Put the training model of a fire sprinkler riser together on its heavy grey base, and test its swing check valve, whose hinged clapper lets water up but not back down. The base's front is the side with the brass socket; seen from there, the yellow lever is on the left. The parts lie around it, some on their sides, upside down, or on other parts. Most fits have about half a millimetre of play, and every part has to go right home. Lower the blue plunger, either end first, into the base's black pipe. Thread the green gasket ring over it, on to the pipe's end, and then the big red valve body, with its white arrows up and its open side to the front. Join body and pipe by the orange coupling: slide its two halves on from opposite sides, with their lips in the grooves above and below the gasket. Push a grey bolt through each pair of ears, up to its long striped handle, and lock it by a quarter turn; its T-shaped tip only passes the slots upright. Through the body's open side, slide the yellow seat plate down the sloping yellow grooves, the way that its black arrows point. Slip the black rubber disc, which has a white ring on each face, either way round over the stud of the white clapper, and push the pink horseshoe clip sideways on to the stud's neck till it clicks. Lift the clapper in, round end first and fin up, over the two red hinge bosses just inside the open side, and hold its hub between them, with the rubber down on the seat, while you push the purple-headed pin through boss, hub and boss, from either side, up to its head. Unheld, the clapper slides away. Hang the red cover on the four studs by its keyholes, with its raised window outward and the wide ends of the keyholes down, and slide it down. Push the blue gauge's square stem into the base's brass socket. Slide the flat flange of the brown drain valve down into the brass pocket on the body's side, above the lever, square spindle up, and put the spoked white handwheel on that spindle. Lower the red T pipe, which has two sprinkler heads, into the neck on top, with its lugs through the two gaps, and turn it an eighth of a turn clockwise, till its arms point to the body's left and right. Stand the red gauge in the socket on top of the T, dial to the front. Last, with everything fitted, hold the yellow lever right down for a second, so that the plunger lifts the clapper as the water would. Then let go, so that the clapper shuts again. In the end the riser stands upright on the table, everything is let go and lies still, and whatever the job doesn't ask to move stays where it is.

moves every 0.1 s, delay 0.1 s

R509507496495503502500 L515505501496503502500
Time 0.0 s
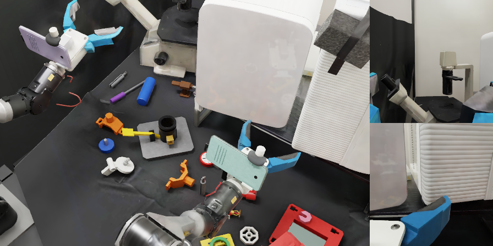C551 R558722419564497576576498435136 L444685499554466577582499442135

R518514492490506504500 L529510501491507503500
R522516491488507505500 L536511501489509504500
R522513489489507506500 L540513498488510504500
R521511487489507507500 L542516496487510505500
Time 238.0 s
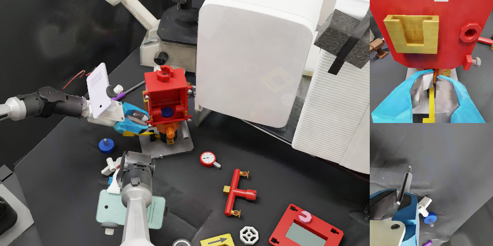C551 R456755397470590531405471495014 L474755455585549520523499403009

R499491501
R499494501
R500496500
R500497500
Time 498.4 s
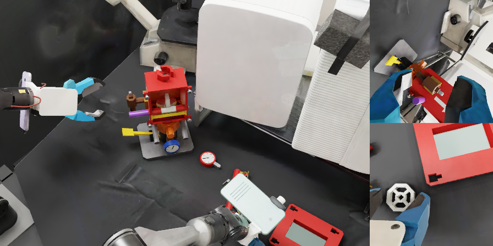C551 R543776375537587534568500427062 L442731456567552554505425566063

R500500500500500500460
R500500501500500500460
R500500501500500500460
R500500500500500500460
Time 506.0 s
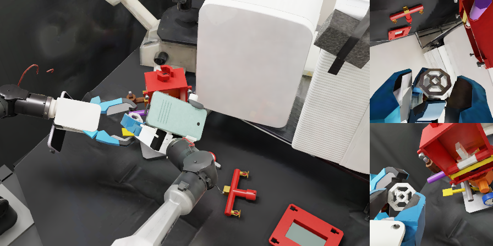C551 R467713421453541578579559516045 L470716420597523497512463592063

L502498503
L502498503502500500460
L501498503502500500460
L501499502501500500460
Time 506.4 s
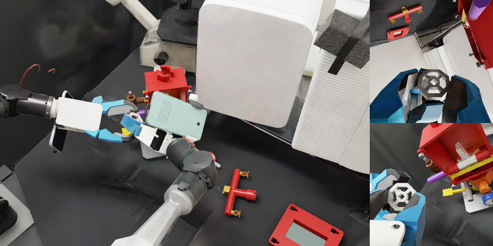C551 R467713421453541578579559516045 L471715421597523498511462592037

L500501498501501500464
L500501498500500500464
L500501498500500500464
hold
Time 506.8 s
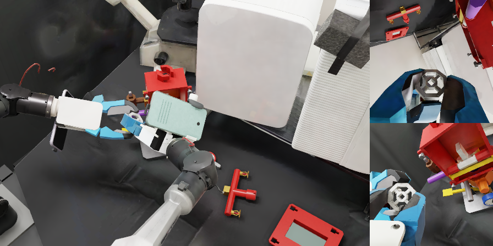C551 R467713421453541578579559516045 L471715421597523498511462592037

hold
hold
hold
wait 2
R500500500500500500524
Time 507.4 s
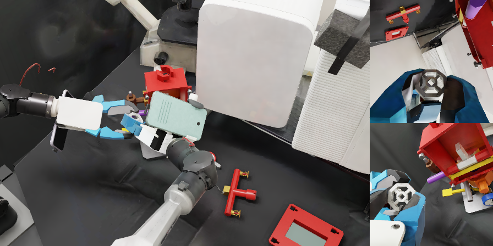C551 R467713421453541578579559516045 L471715421597522498511462592036

R500500500500500500524
R500500499500500500519
L499498500
L498497502
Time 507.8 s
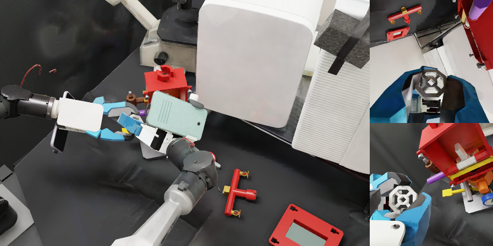C551 R467713422454541579579559516067 L471716420597523497511462592036

L499498502
L499498501
R507495488 L499498501
R513490478 L499498501
R514479475503500494500
R512473476506501488500
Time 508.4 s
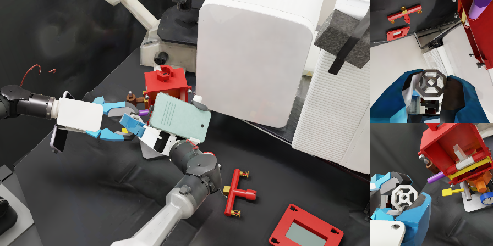C551 R470710418454540579579559516067 L471716420597523497511462592036

R509474486508498482500 L487501506503501501490
R506477494509495479500 L475503512505501502490
R505486499507494481500 L472504512511503506490
R503492501505494484500 L476504508517504510490
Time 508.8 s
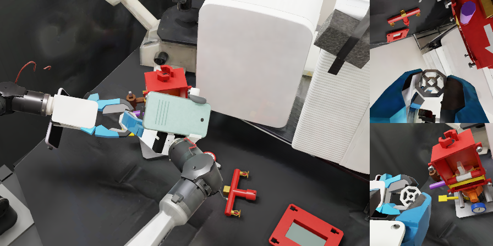C551 R473701415460540582587543522067 L466716423597524498512460591036

R501496501504494486500 L482504506521504512490
R500498502504494487500 L485505505521504513490
R501500504503494487500 L488504506521504513490
R502501505503494487500 L489504507521503513490
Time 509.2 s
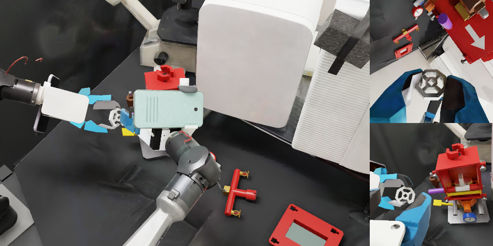C551 R472697415460541582591529530067 L460716426593536500522442579036

R503501506503494487500 L491504507521504513490
R504502507503494487500 L493504506521504513490
R503502507503494487495 L494504506521505513490
R503503507503493486495 L495504506521505513490
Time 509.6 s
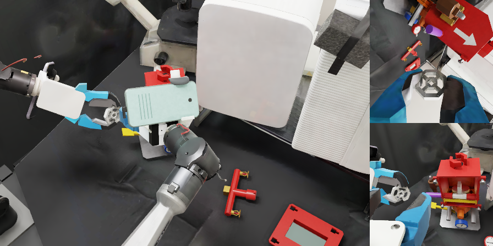C551 R472696417460543581592516537066 L456717429588548506534429561036

R503503507503493486500 L496503508521505513490
R503503508503493487500 L496503509521505513490
R502504508503494487500 L497503510521504512490
R502504508503494487500 L498504511520503512490
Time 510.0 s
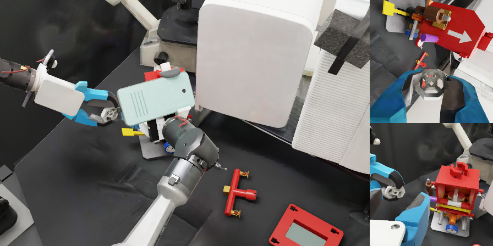C551 R472695419459544580590503544063 L454717430581557513548422540036

R503504508503494486500 L499503513521503512490
R505503510503494486500 L499500515522503512490
R505503510503494486500 L500499516522503511490
R505504510503494487500 L501499517522502511490
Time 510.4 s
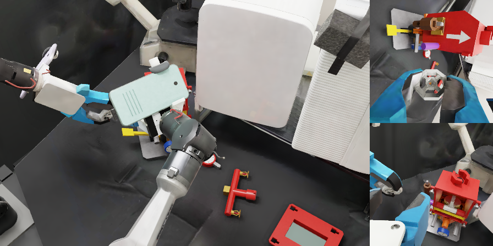C551 R471694421459547578586490550063 L452718432574564523561423518036

R504505510503493487495 L502499517522502511490
R503505510503493487495 L502498517522503511490
R503505510503493486500 L503497517523503511490
R503506509503493486500 L503497517523504511490
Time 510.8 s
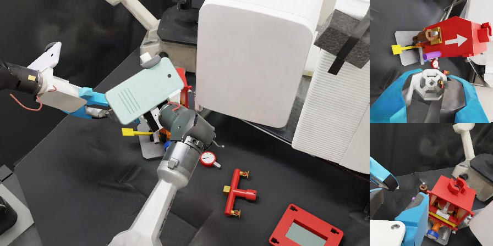C551 R471694424459549577580478556058 L451718434566566535571430497036

R503506509503493486500 L505497517523504511490
R503507510503493486500 L505496518523504511490
R503507510503493486500 L506496518523504511490
R504507511503493486500 L507498517523504511490
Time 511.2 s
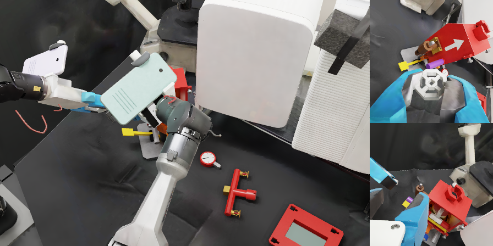C551 R470695427459551576572467561058 L450717438560564548579443478036

R504507511503493486500 L507500517523505512490
R504508512503493486500 L508501517523505512490
R503508512503493486500 L508501517523505512490
R503508512503493486500 L509500517523505512490
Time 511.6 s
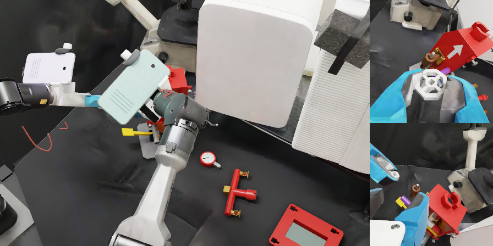C551 R470696431460554574561455565058 L449717443554557562584463461036

R504510513504494486500 L510500518523506513490
R505512514504494487500 L511500518522506513490
R506510513504496490500 L511500513517506509490
R508507513504498491500 L512500511513505507490
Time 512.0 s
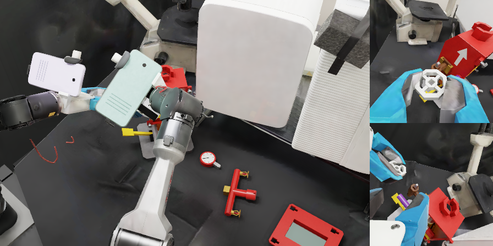C551 R469699433460556572550448569058 L450717449550549571586483452036

R508505512504499492500 L512500509510505506490
R507506511503499493500 L512500509510505505490
R507507511502499493500 L512502509510505506490
R507508511502499493500 L512502509510504506490
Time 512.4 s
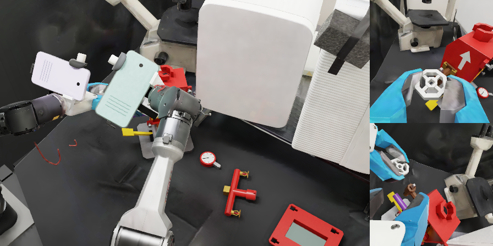C551 R468700435461557572546444569058 L450717452549545574586490449036

R508507511503499493500 L512501509509504506490
R508503510503500494500 L512501505507504504490
R508502508503501495500 L511502502505504503490
R508503507502501496500 L510502501504504503490
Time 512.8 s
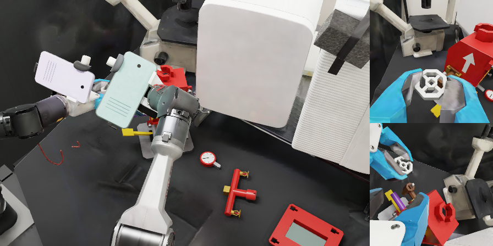C551 R469701436461557573543442569058 L451717454549542577585496448036

R508503506501501497500 L510502500503504502490
R508503505501501497500 L510502500503503502490
R506503505 L510502500503503502490
R504502504 L507501500502502502490
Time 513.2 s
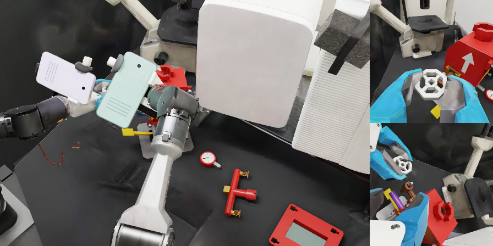C551 R470701437463557573543441568058 L452717454549541577585497447036

R503501502 L506501499
L503501498
L502500499
hold
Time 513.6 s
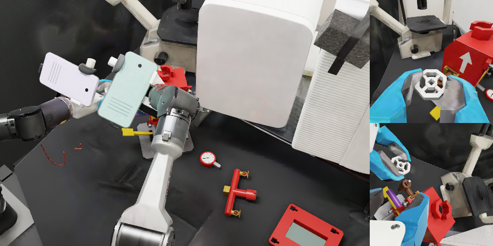C551 R471702437464557574542440568058 L453717454550541576584499446036

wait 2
L508501505
L515503509500501500490
L518502511
L515500512
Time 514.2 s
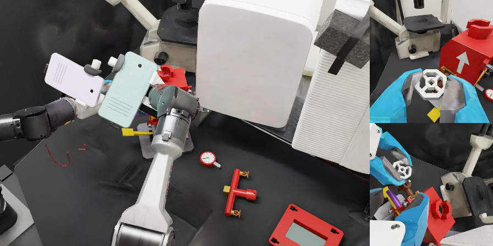C551 R471702437464557574542440568058 L458719455551542575583500444036

L511499511
L508499509499500500490
L506500508
L505502506
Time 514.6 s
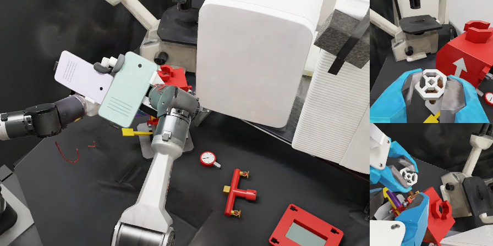C551 R471702437464557574542440568058 L461720457551542575583500444036

L504504505
L504505505
L503504504
L500502504
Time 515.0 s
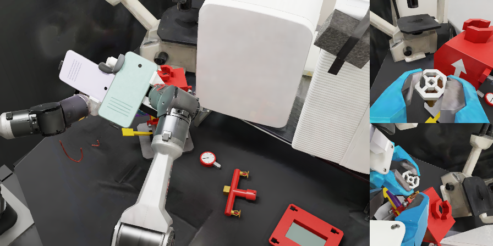C551 R471702437464557574542440568058 L463721458551542575582501443036

L498500503
L497500503
L497500503
L497500503
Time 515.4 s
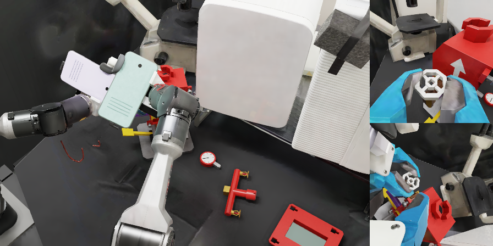C551 R471702437464557574542440568058 L464722458551542575582500443036

L498500503
L498500502
hold
hold
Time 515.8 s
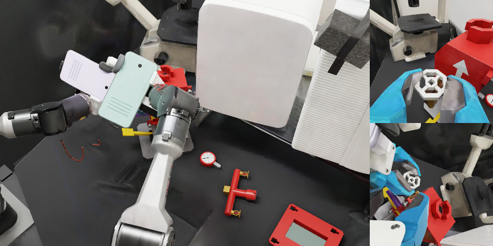C551 R471702437464557574542440568058 L463722459551542575583499444036

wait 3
L499501501
L499502501
L499503501
L500502500
L500502500
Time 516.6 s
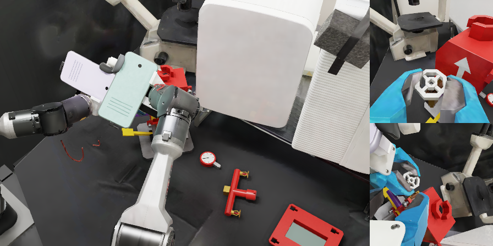C551 R470702437464557573542440568058 L463723460551543575583500444036

L500502500
L500503500
L500504499
L500505499
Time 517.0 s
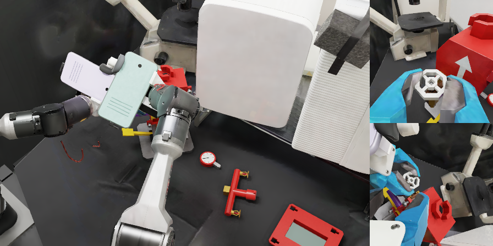C551 R470702437464557573542440568058 L463724460551542575583500444036

L501506499
L501508498
L500500500500500500490
hold
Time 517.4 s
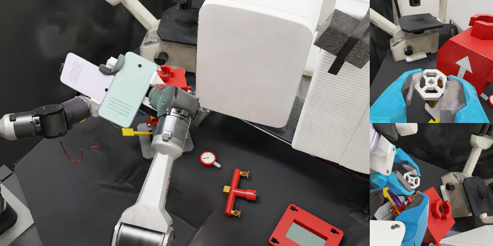C551 R470702437464557573542440568058 L463724460551541576583500444036

hold
hold
L500501499500500500509
L500500498
L500501497
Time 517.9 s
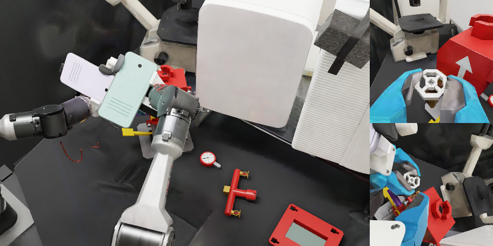C551 R470702437464557573542440568058 L463724460551541576583500444037

L500502497
L499503498
L499504498
L499505498
L500506498
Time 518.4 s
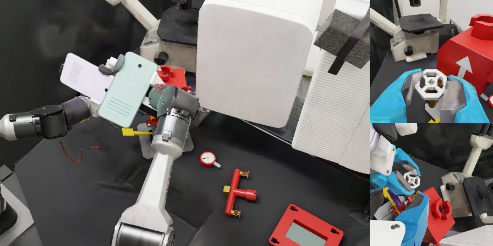C551 R470702437464557573542440568058 L463724460551541576583500445037

L500507497
L500507497
L500505498
L500505498
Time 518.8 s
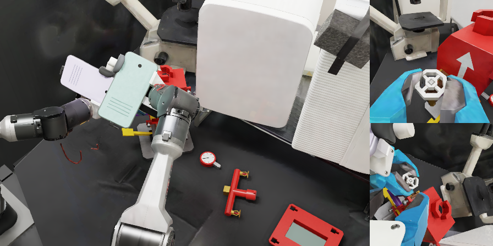C551 R470702437464557573542440568058 L463726460551541576583499445037

L500505498
L500505498
L500505497
L500505497
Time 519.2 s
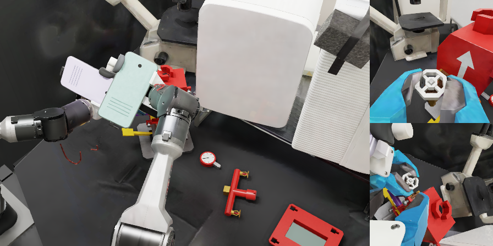C551 R470702437464557573542440568058 L463726460551540576583500445037

L500505498
L500505497
L500505497
L500505498
L500504498
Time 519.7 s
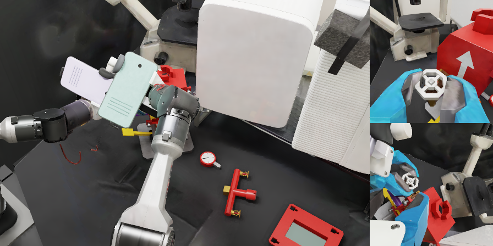C551 R470702437464557573542440568058 L463726460551540576583500445037

L500504498
L500504498
L500504498
L500503499
L500503499
L500503499
L500502499
L500502499
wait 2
R510507492499500499500 L500501500499500500514
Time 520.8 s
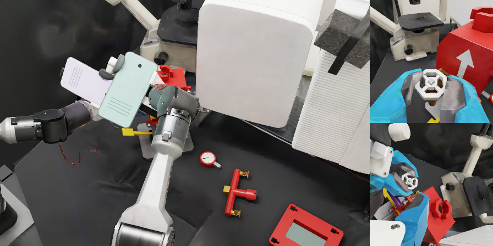C551 R470702437464557573542440568058 L463726460551540576583500444037

R521514484497501498500 L500501500499500500512
R529519476496501498500 L501498501500500500506
R523513479497501498500 L501491504
R522511478498502498500 L497485498
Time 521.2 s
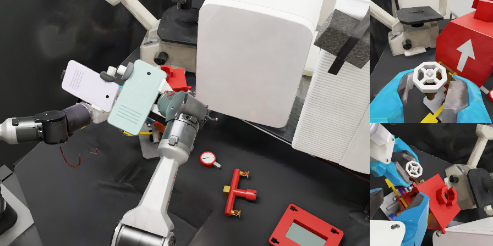C551 R477707433466561571541442570058 L463730459550543575583499445049

R523511477499503498500 L493480492
R528514474498504497500 L489477487
R521511479499503497500 L489479490
R522511479498504497500 L484480486500501497500
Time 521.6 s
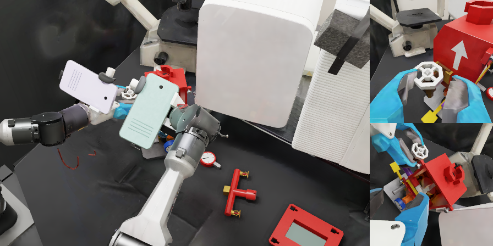C551 R486711426470564571542442570058 L462727456551543575583501444049

R525513477498505496500 L480481481500503496500
R530516473497506494500 L476482475500504496500
R525514478497504494500 L479486481500503497500
R526515478497505494500 L485492477499506496500
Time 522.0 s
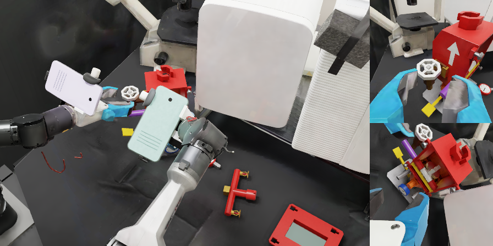C551 R493715419476567571543442569058 L457721449555541573580498441049

R529516476496505493500 L489495471498509494500
R533518473495506493500 L492496464498511493500
R526514478496505494500 L497494470498510494500
R526515477495505493500 L502495471498510493496
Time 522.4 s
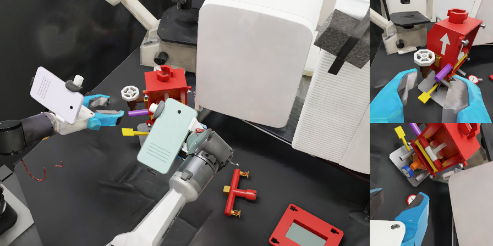C551 R503721411486572568544443569058 L452721439564540566574492433049

R528516475494505493500 L505497469498511492500
R533518472494506492500 L508499465498513491500
R526515477495505493500 L507497473498510492500
R526515476494504493500 L509496475498510491500
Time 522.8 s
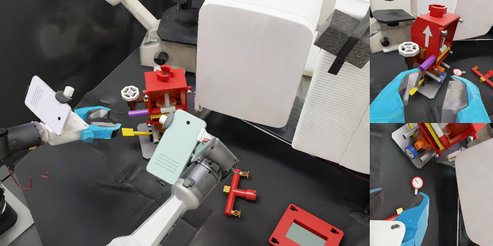C551 R512726404494577564543444571058 L453722429574537556564487425046

R529515476493504493500 L510497474498511491500
R534517473492505492500 L512498470497513490500
R526515477493504494500 L510495476498510492500
R526517476492504494500 L512495478498510492494
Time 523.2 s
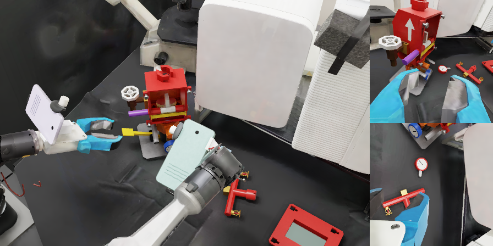C551 R520729398502580560542446572058 L456724422581534547555481419046

R529519474490504494500 L513497477498510491494
R533522472489505493500 L515498475498512490500
R527519476490504495500 L511496482498509492500
R527520477490503495500 L511494486498508492500
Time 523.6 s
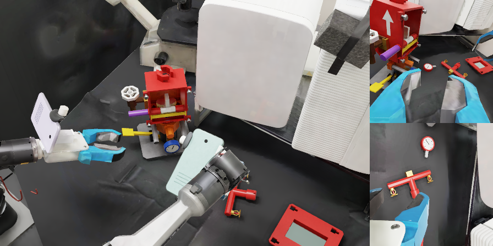C551 R528734391509585552542449575058 L460726414588530536544476414040

R530521476489504495500 L511493488499508492500
R535523473487504495500 L512495486498509492500
R529518478489504496500 L509494489499507493500
R530516478489504495500 L509493490499507493500
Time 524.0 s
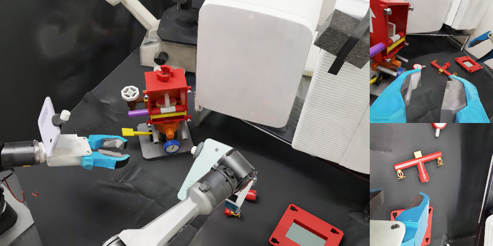C551 R537740384514590541542457580058 L464728409592526528535472410040

R532516477489504495500 L509494492498507493500
R536518474487505495500 L511495492498508493500
R530515478489505496500 L509495493499506495500
R530515478489505496500 L510497494499506495500
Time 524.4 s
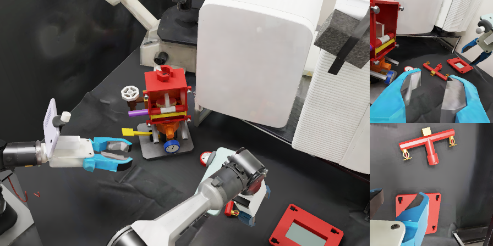C551 R545746377519594529543466584058 L466727407596521520526469409040

R532516478488505496500 L511500496498507495500
R536519475486506495500 L512501497498507495500
R529514479489505496500 L510501496498506496500
R530515479489506496500 L510500498499506496500
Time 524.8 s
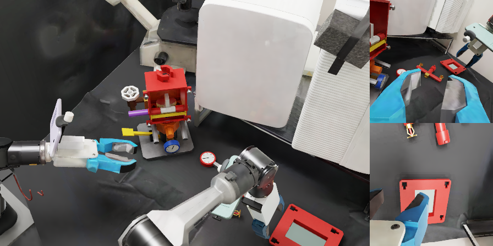C551 R554751371523596515545476586058 L470728406598517514519467408040

R534516480488506496500 L510499501499506496500
R538520477486507495500 L511499502499506495500
R529514481489506496500 L508498500500505496500
R528516484490506496500 L508498503500505496500
